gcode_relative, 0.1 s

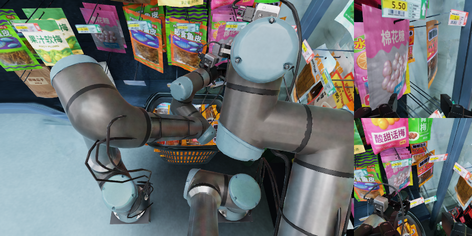R 260 -173 823, 71 -29 -64, -38 -93 0, 70. L 509 -199 579, 70 -66 -27, -69 -72 -1, 70. Camera -154 24 1172, 55 -1 -84, -2 -100 0

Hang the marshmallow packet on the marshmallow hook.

T1 G91 G1 X0.0 Y0.0 Z0.0 A0.0 B0.0 C0.0 S70.4
T2 G91 G1 X0.1 Y3.1 Z0.2 A-0.2 B-0.2 C-0.1 S70.1
